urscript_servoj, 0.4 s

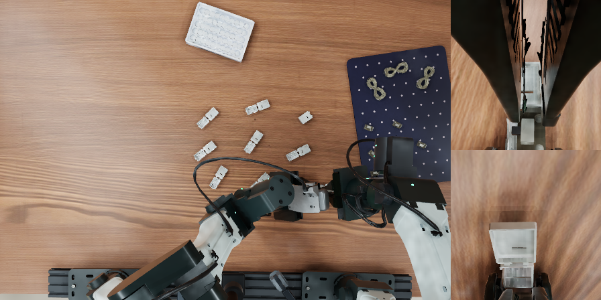R joints -3 89 43 -50 -23 79, 212 -195 36, -6 42 -91, -99 -12 1, 10. L joints -56 120 46 38 23 15, 210 -166 14, 10 -82 -56, -99 -13 0, 15. Camera 294 17 894, 0 1 -100, 2 -100 -1
servoj([-0.0458, 1.5568, 0.7591, -0.8732, -0.3974, 1.3721]) # right
rq_move(229) # right
servoj([-0.9785, 2.0868, 0.8016, 0.6546, 0.4046, 0.2660]) # left
rq_move(215) # left

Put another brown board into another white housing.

servoj([-0.0516, 1.5885, 0.7484, -0.8332, -0.3996, 1.3652]) # right
rq_move(241) # right
servoj([-0.9783, 2.0903, 0.8048, 0.6466, 0.4087, 0.2649]) # left
rq_move(241) # left
